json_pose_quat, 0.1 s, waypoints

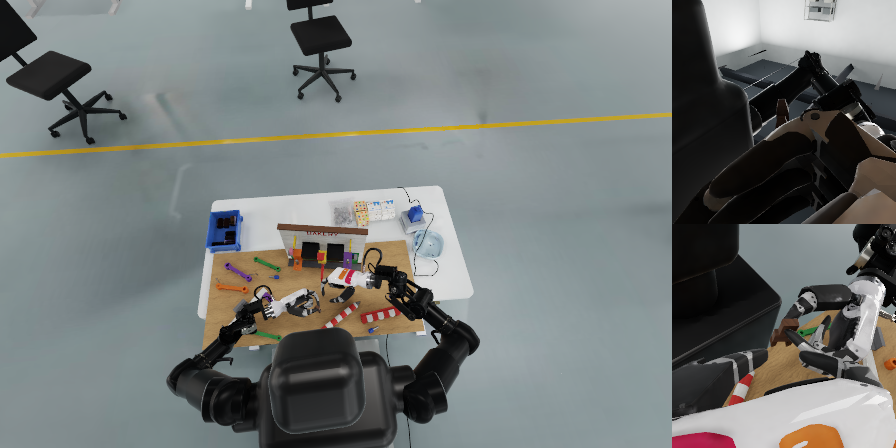R 293 1 281, -55 59 -59, 59 78 23, 25, tips -25 121 189, -26 167 195, -32 130 140, -50 131 137, -69 135 136. L 263 30 260, -46 -86 24, 88 -48 -1, 7, tips 24 132 187, 25 163 192, 33 132 138, 50 134 137, 68 137 134. Camera 8 -25 1314, 49 -1 -87, -2 -100 0
{"right": {"position": [0.293, 0.001, 0.281], "rotation": [0.384, -0.234, -0.861, -0.237], "gripper": 0.025, "thumb": [-0.025, 0.121, 0.189], "index": [-0.026, 0.167, 0.195], "middle": [-0.032, 0.130, 0.140], "ring": [-0.050, 0.131, 0.137], "little": [-0.069, 0.135, 0.136]}, "left": {"position": [0.263, 0.030, 0.260], "rotation": [0.399, 0.528, 0.321, -0.678], "gripper": 0.007, "thumb": [0.024, 0.132, 0.187], "index": [0.025, 0.163, 0.192], "middle": [0.033, 0.132, 0.138], "ring": [0.050, 0.134, 0.137], "little": [0.068, 0.137, 0.134]}}

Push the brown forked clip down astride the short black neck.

{"right": {"position": [0.283, 0.019, 0.279], "rotation": [0.356, -0.183, -0.892, -0.208], "gripper": 0.031, "thumb": [-0.025, 0.122, 0.188]}, "left": {"rotation": [0.400, 0.527, 0.320, -0.678], "gripper": 0.000}}
